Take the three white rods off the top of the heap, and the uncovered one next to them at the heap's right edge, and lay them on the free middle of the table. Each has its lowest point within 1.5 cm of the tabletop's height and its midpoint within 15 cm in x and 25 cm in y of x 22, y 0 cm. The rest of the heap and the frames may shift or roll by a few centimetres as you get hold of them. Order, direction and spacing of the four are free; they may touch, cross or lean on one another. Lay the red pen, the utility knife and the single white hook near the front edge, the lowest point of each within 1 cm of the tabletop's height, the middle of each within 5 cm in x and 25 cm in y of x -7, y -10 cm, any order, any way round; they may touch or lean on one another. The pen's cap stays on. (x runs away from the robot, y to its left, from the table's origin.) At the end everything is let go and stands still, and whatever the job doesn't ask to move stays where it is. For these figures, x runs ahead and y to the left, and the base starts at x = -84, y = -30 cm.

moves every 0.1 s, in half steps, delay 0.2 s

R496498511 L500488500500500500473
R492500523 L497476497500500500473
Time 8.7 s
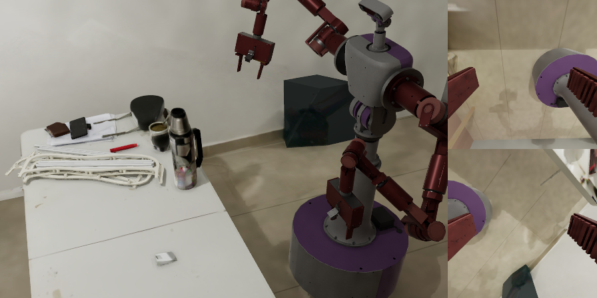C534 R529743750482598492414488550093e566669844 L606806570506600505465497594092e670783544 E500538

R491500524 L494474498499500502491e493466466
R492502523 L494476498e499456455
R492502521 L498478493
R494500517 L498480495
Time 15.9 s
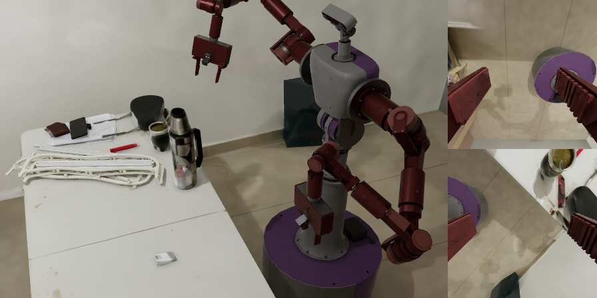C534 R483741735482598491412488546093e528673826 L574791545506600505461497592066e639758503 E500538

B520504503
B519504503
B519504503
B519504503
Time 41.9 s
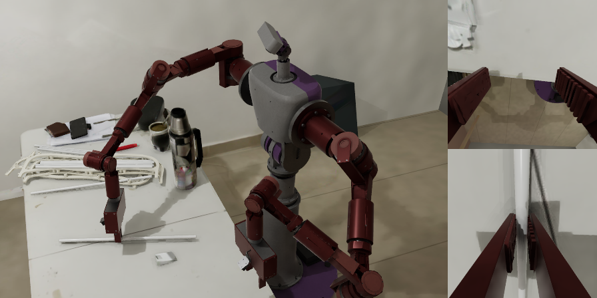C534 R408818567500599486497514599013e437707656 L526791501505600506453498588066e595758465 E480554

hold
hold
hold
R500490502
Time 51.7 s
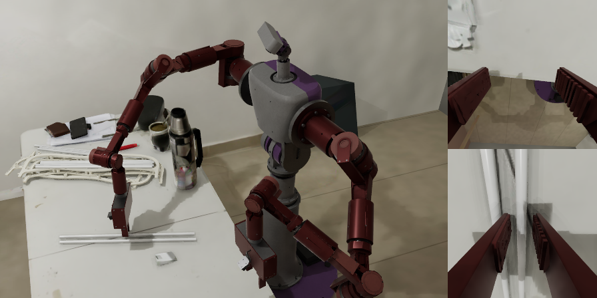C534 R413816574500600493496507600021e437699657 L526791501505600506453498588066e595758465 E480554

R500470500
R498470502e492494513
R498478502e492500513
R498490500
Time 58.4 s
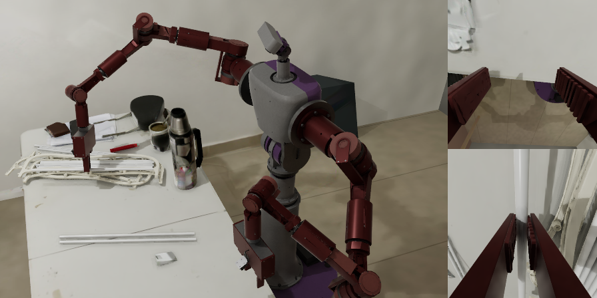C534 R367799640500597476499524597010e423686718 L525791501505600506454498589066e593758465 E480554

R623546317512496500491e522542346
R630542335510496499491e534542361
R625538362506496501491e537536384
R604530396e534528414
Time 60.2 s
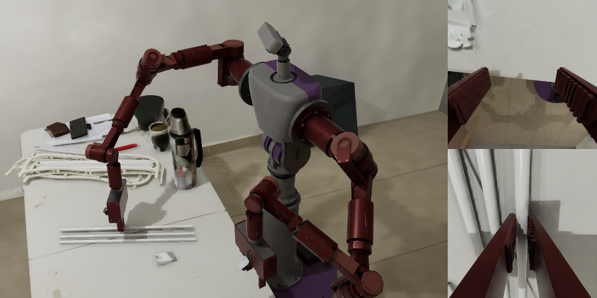C534 R408818581500599488497512599010e430701668 L526791501505600506453498588066e595758465 E480554

hold
R500500500502500500514
R500500500502500500511
hold
hold
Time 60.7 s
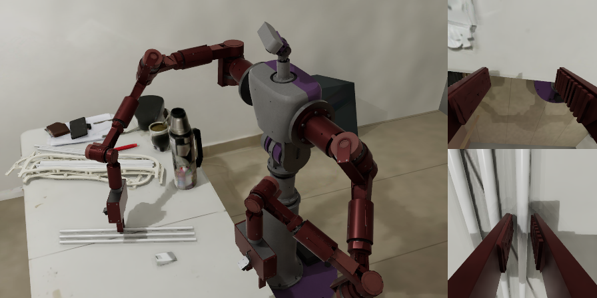C534 R408818581500599489497511599017e430702667 L526791501505600506453498588066e595758465 E480554

hold
hold
R500488500
R500476500
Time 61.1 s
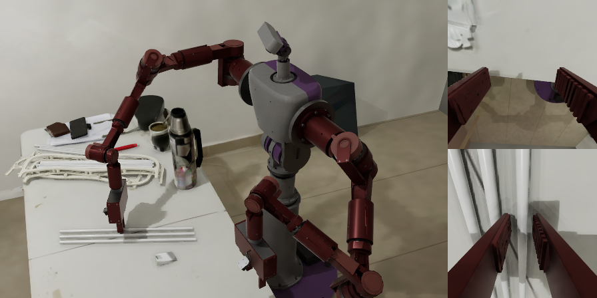C534 R408818581500599489497511599021e430702667 L526791501505600506453498588066e595758465 E480554

R500472502
R498478500
R498478500500500500495
R500474500500500500495
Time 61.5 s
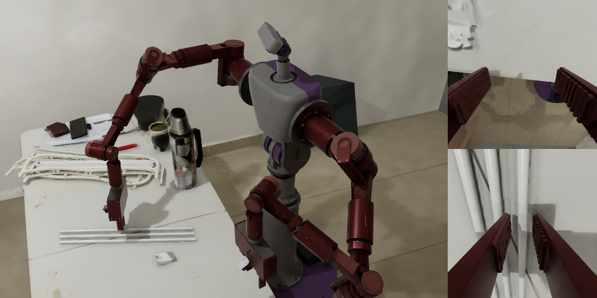C534 R408815581500599490496510599021e430699668 L526791501505600506453498588066e595758465 E480554

R500472500
R500470500
R498480502
R500494500
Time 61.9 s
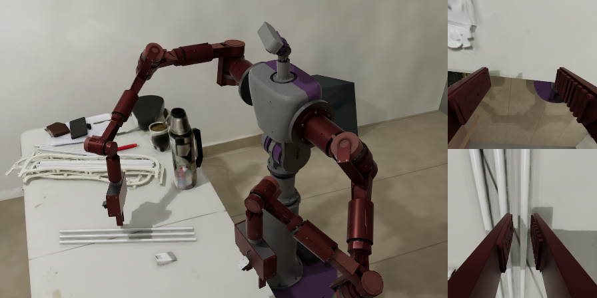C534 R408810581500599490496510599017e431696668 L526791501505600506453498588066e595758465 E480554

hold
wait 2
R490498511e497498510
R466494537e485490532
R437490573496498499500e474478565
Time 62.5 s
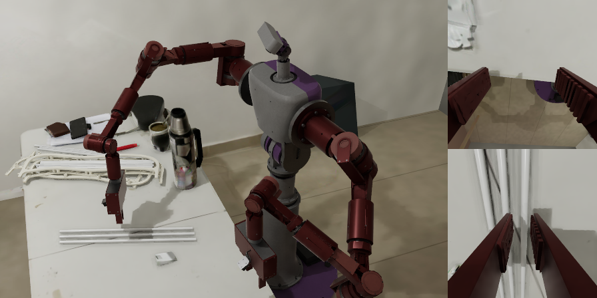C534 R408808581500599489496511599016e430694670 L526791501505600506453498588066e595758465 E480554

R417484609494498501500e467466598
R404480643494498501500e467460627
R406478668490498500500e474458648
R420480682488502498500e485460666
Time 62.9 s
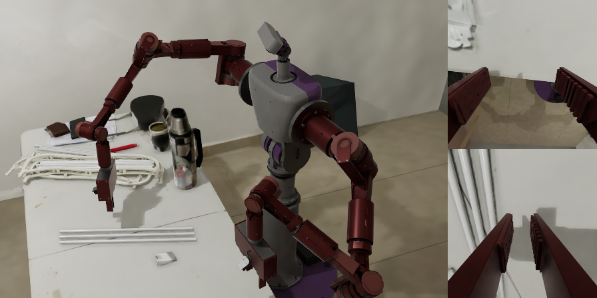C534 R395805599500599487493513599016e425690686 L526791501505600506453498588066e595758465 E480554

R438482695486504498500e500466678
R464486689482502497500e517472681
R489490682478504497500e533482683
R509496657478506499500e548494669
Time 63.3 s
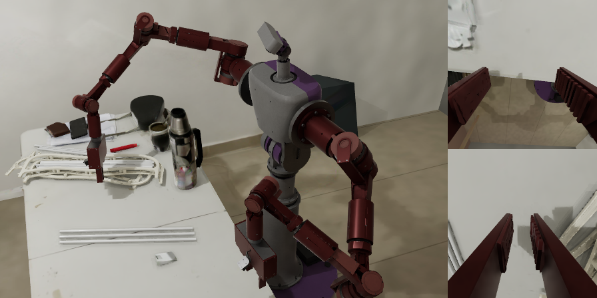C534 R380802638501597477492523597016e423682720 L526791501505600506453497588066e595758465 E480554

R525500631478506499500e554504650
R537502607478506499500e557510632
R535504578482506499500e554514603
R531504553486506498500e542514573
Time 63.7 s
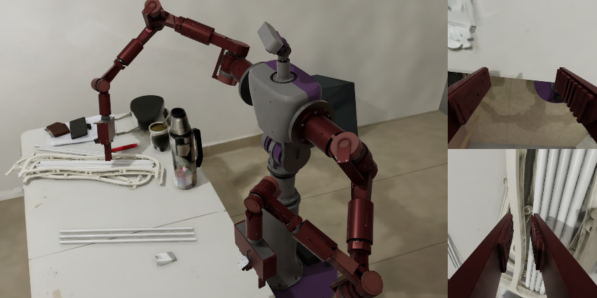C534 R383801670502592462495538592016e433681754 L526791501505600506453497588066e594758465 E480554

R520502529490504499500e526508542
R507500511e510502516
hold
hold
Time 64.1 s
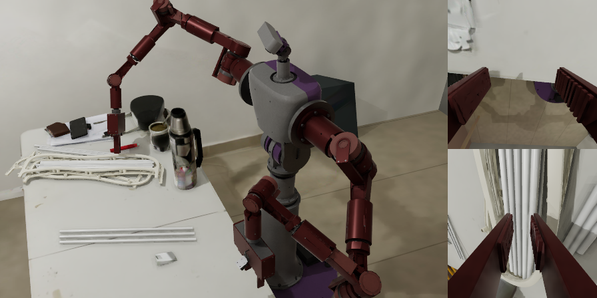C534 R389802681501588453499547588016e441683769 L525791501505600506453497588066e593758465 E480554

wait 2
R501518496e491508493
R501550492e478522483
R501558492e476528483
R503532496e487516490
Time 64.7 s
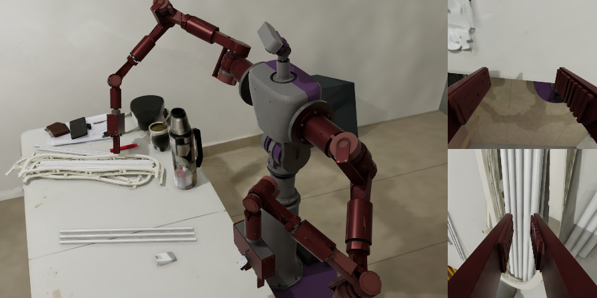C534 R388804680500588452498548588016e441684769 L525791501505600506453497588066e593758465 E480554

R502506498
hold
hold
hold
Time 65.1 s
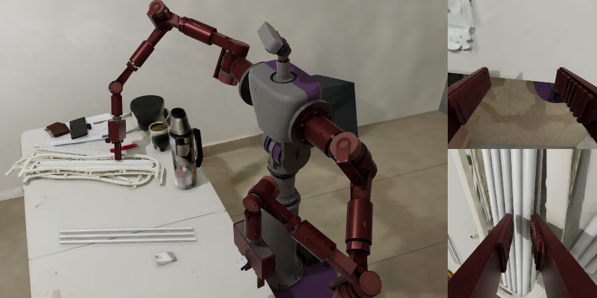C534 R389810679500588453499547588016e438687767 L525791501505600506453497588066e594758465 E480554

R499502504
R499502508
R499500504
R499500504
R499500506
R499500506e506510513
R500502502e503512510
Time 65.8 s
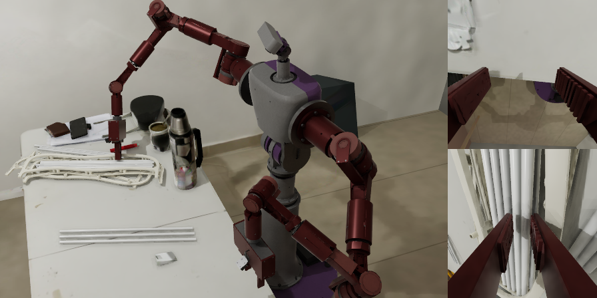C534 R389810680501588452498548588016e438687767 L525791501505600506453497588066e594758465 E480554

R498504498
R502506500
R500504498
R498504498
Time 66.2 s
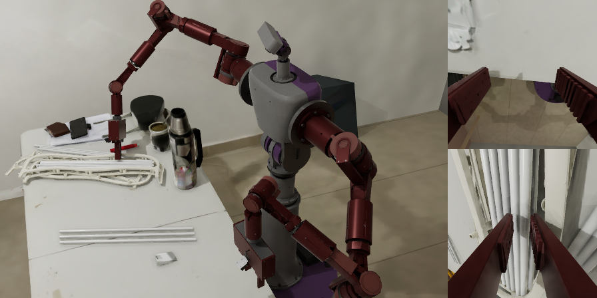C534 R389810680500588452498548588016e439688768 L525791501505600506453497588066e594758465 E480554

R498504498
R500504498
R500504498
R500506498
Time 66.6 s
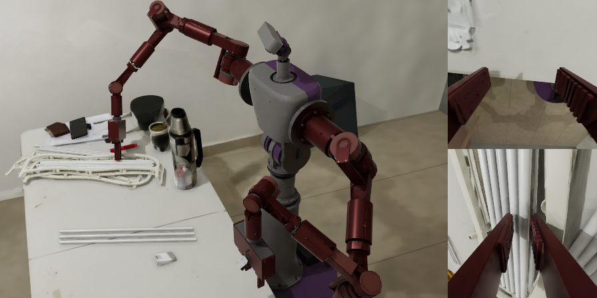C534 R388810680500588452499548588016e439689768 L525791501505600506453497588066e594758465 E480554

R500506498
R500504498
R500504498
hold
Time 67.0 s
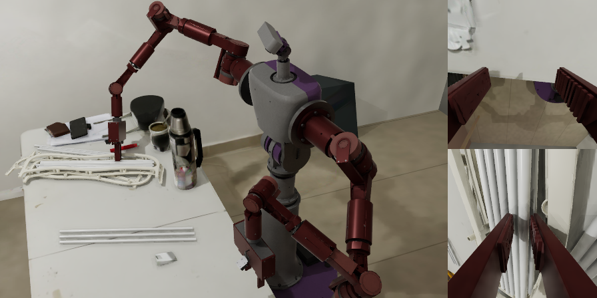C534 R388811680500588452499548588016e438689768 L525791501505600506453497588066e594758465 E480554

R500502500500500500494
R498500500500500500494
R500500500500500500493
R500502500500500500494
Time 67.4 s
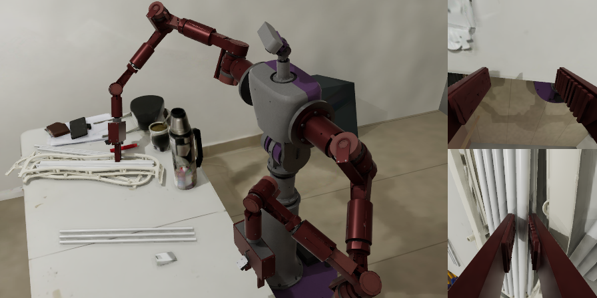C534 R388812679500588452499548588012e438689767 L525791501505600506453497588066e594758465 E480554

R500502500500500500495
R500500500500500500495
R500500500500500500495
R500500500500500500504
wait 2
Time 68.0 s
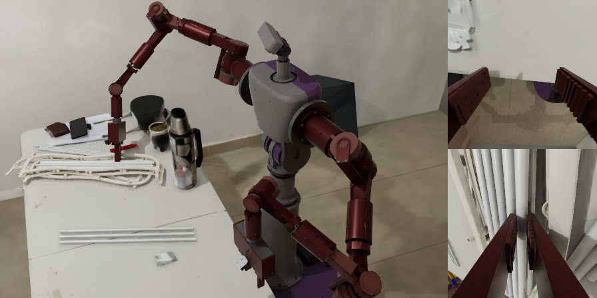C534 R388812679500588452499548588009e438689767 L525791501505600506453497588066e594758465 E480554

hold
R500498500500500502500
R500494500501500504500
R486496500
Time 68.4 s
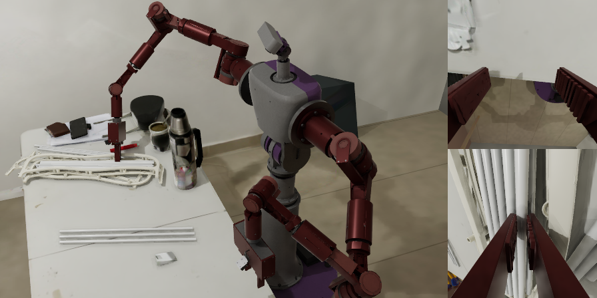C534 R388812679500588452499548588009e438689767 L525791501505600506453497588066e594758465 E480554

R476500499
R474500498
R478500499
R482490499
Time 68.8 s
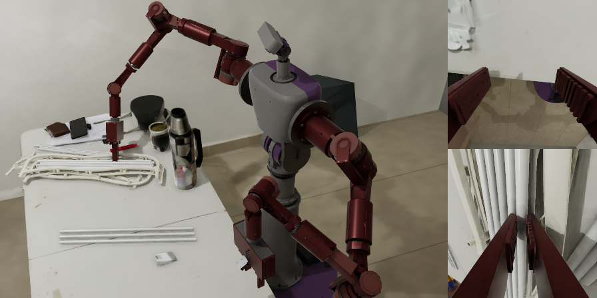C534 R385811680498588453498547588009e437689766 L525791501505600506453497588066e594758465 E480554

R484482500
R484476500e503502507
R484476500e505502507
R486480500
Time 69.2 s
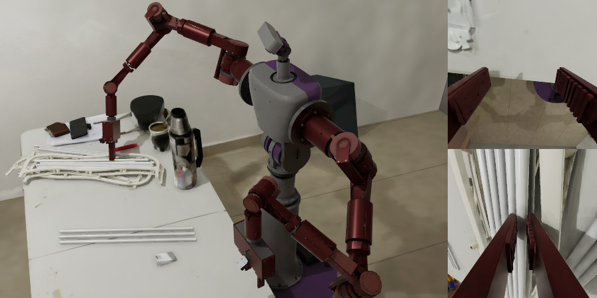C534 R382809680499588453498547588009e436689765 L525791501505600506453497588066e594758465 E480554

R492478499
R496474497
R498472500
R498470500
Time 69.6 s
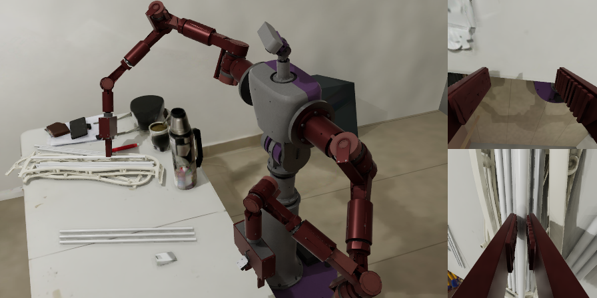C534 R379804679499588453498547588009e437689766 L525791501505600506453497588066e594758465 E480554

R496470499
R498474500
R500488500
hold
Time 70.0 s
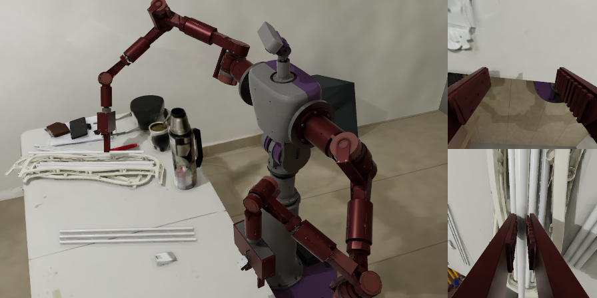C534 R378799679499588453498547588009e438686766 L525791501505600506453497588066e594758465 E480554

hold
hold
R499500494e497500495
R495498475504500499500e485496478
R493498451508498499500e471490449
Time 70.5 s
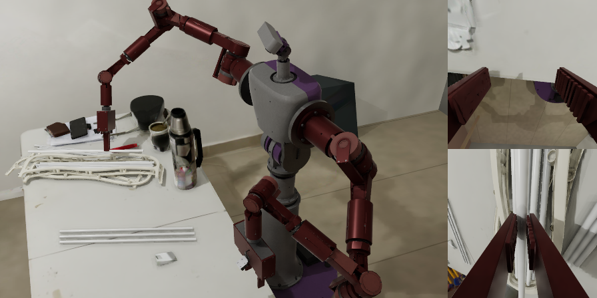C534 R378797679499588453498547588009e438686766 L525791501505600506453497588066e594758465 E480554

R493500422512496500500e458486423
R498502397514498498500e452486398
R506504372516496498500e451486376
R519508351518496501500e454492356
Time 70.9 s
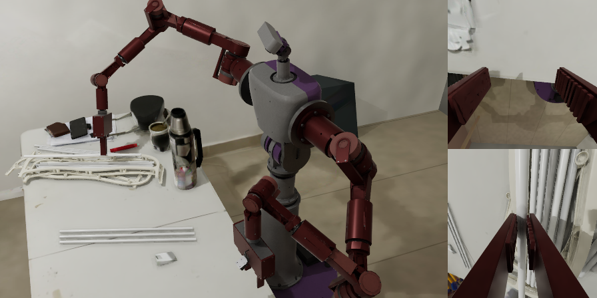C534 R377797667500591459499541591009e433684754 L525791501505600506453497588066e593758465 E480554

R537512336518496501500e463498345
R558518318516496500500e474504329
R579522313514498502500e490512327
R602526308512496502500e505518323
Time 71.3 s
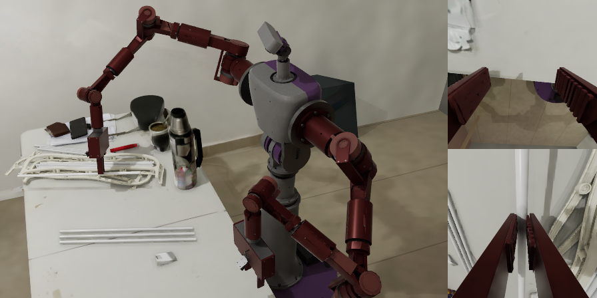C534 R382798635501596471498529596009e424682724 L525791501505600506453498588066e593758465 E480554

R621528315510496501500e522524327
R638530326508498501500e535530337
R648530341506498501500e545532353
R649526364e553530372
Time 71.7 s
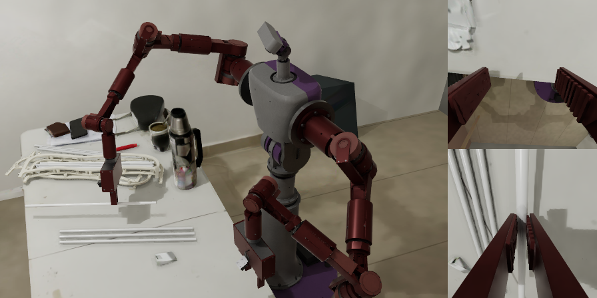C534 R404804595500598479498521598009e426686688 L525791501505600506453498588066e594758465 E480554

R639522387502500500500e554526393
R619518414e548522416
R589512442e537518443
R557508466e523510465
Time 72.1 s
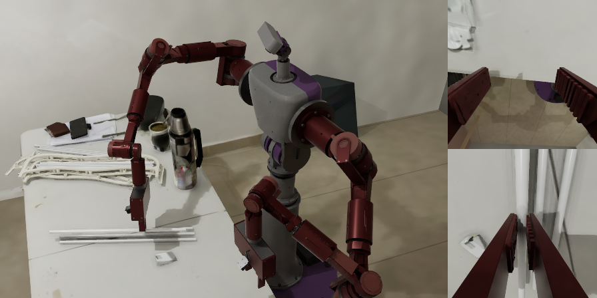C534 R433809568500598482499518598008e435691663 L525791501505600506453498588066e594758465 E480554

R522504487e510504485
R505500497
hold
hold
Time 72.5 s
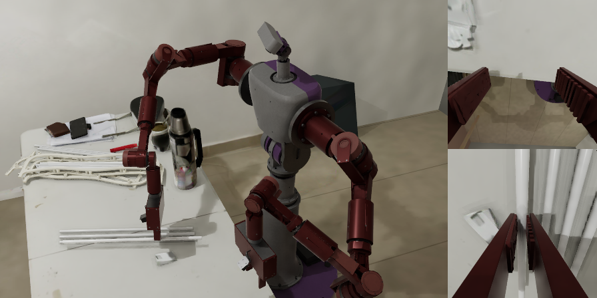C534 R444810561500598482497518598008e440694655 L526791501505600506453498588066e595758465 E480554

hold
R500514500e498512498
R500542500e499530492
R502548500e499532490
R502526500e501518494
R500506500
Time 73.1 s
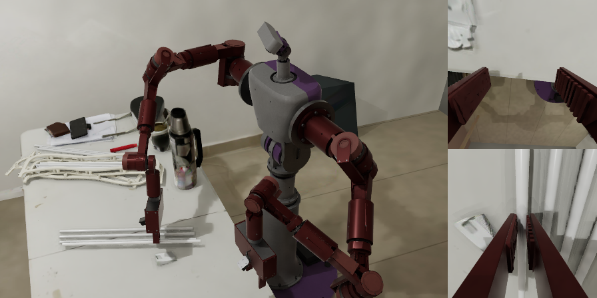C534 R443815562500598482498518598008e440696655 L526791501505600506453498588066e595758465 E480554

hold
hold
hold
R500500500500500498514
R500500500500500498510
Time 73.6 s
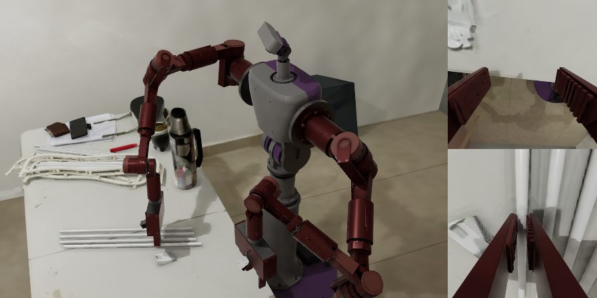C534 R443817562500598482498518598008e440698654 L526791501505600506453498588066e595758465 E480554

hold
hold
hold
hold
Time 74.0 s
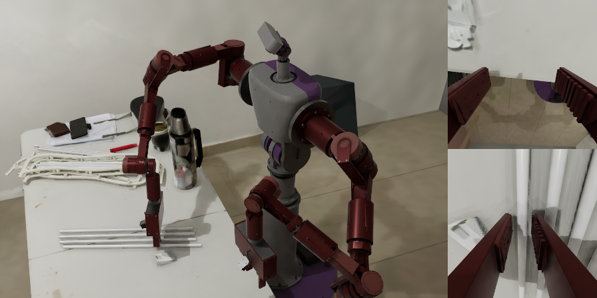C534 R443817561500598482498518598019e440698654 L526791501505600506453498588066e595758465 E480554

hold
R500488500
R500476500
R500472500500500502524
R500470500500500502524
R498470500500500500507e490498513
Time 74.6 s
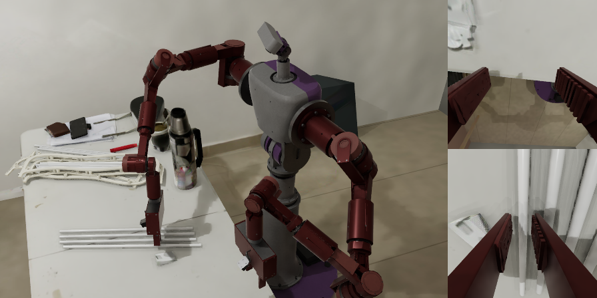C534 R444815561500598482498518598027e439697655 L526791501505600506453498588066e595758465 E480554

R498472500e488504514
R498472502
R500472502
R498480500
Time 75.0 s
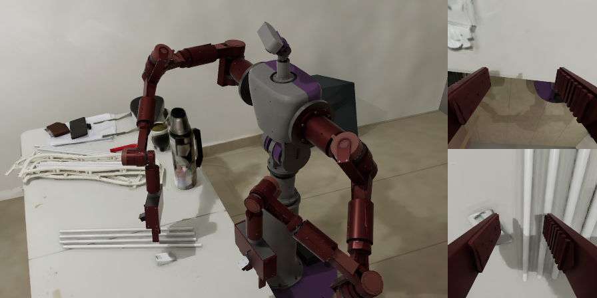C534 R444808561500598482498518598042e439695657 L526791501505600506453498588066e595758465 E480554

R498492500
hold
hold
hold
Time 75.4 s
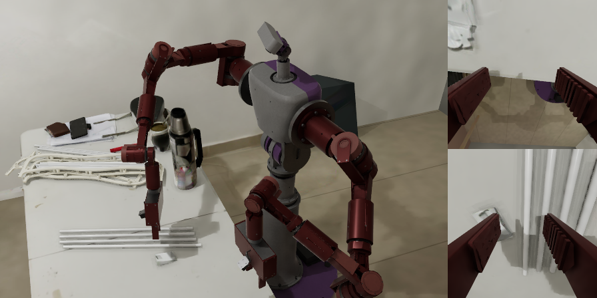C534 R443805561500598482498518598042e438693658 L526791501505600506453498588066e595758465 E480554

R489498506e497498506
R455496530501498504500e484494524
R412494562505494509500e471488548
R375492595507492509500e459480573
R347488631508492511500e451474600
R339484660510492512500e452472622
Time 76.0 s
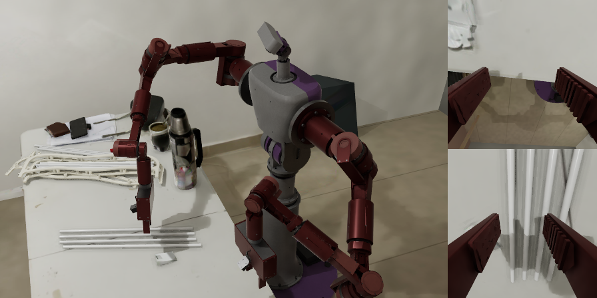C534 R431804571497599484493516599042e434691666 L526791501505600506453498588066e595758465 E480554

R334482692511490510500e454472645
R349484714511488508500e464474658
R368484737513488506500e478476673
R393488745512488502500e494484677
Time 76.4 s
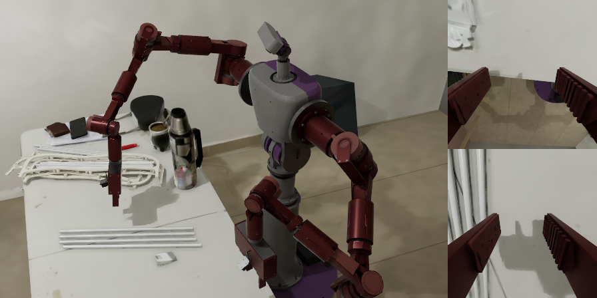C534 R401802601491599490485508598042e425686688 L526791501505600506453498588066e595758465 E480554

R427496744510488498500e510490677
R458504742509488495500e526498676
R487510724507488493500e540504666
R509516699503490492500e550512651
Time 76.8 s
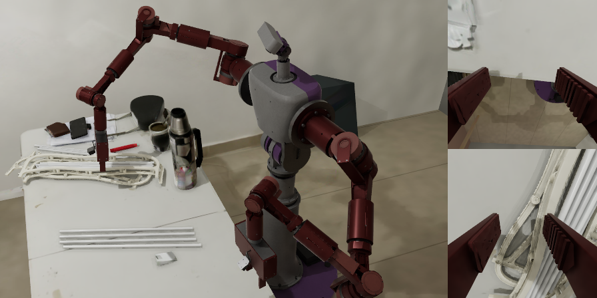C534 R378800658490600499472498596042e424683729 L526791501505600506453497588066e595758465 E480554

R528520668501488492500e555516632
R538522641499490492500e556520613
R539520607497492492500e550520588
R532516571497494493500e538514560
